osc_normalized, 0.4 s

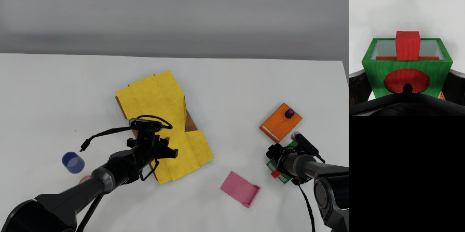R 338 -329 27, 24 -28 -93, 76 65 1, 83. L 362 77 169, 59 -34 -73, 29 94 -21, 24. Camera 37 43 1065, 41 0 -91, 2 -100 1

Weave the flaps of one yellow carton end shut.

[0.000, 0.000, 0.000, 0.000, 0.000, 0.000, 0.15, -0.238, 0.171, -0.012, -0.379, 0.130, -0.107, 0.51]
